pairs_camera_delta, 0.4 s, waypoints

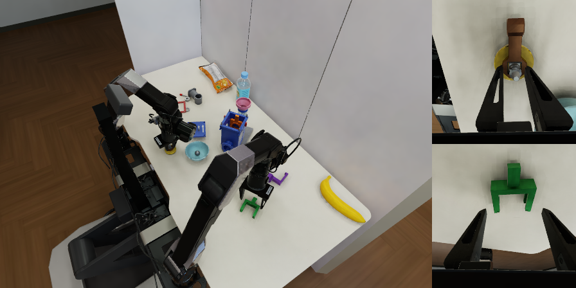R 121 192 851, -7 78 62, 86 36 -36, 69. L -187 12 1033, -11 52 85, 82 -44 37, 26. Camera 831, 0 -64 -77

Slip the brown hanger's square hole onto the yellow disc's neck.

R: position x=+0 y=+0 z=+0 grip=+1 | L: position x=+0 y=+1 z=+1 rotation rx=+0.1 ry=-0.3 rz=+0.5 grip=+15
